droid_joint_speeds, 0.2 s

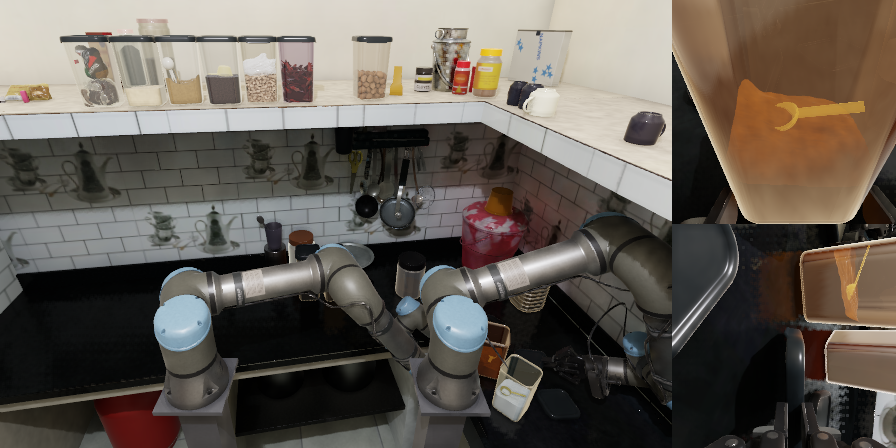R joints -2 -24 87 -94 -57 108, 261 -746 51, 55 72 -43, 26 34 90, 12. L joints 20 2 54 -196 -124 25, 290 -519 28, -32 -80 -51, -93 37 0, 82. Camera -644 -30 1058, 88 0 -47, 0 -100 0

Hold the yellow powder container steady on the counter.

[0.00, 0.00, 0.00, 0.00, 0.00, 0.00, 0.42, 0.00, 0.00, 0.00, 0.00, 0.00, 0.00, 0.00]
